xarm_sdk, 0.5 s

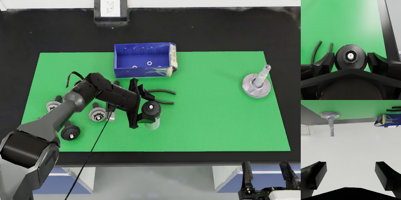R 182 -293 177, 99 2 -10, -2 100 5, 85. L 393 4 102, 5 -72 -69, -100 -2 -4, 65. Camera -2 -5 849, 50 1 -87, 0 -100 -1
right.set_servo_cartesian([182.3, -292.7, 177.1, 150.9, 83.6, 152.0])
right.set_gripper_position(850)
left.set_servo_cartesian([392.5, 4.4, 102.2, -176.3, -46.2, -91.5])
left.set_gripper_position(647)

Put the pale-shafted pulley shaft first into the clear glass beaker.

left.set_servo_cartesian([385.0, 3.7, 93.5, -178.8, -46.0, -90.8])
left.set_gripper_position(241)
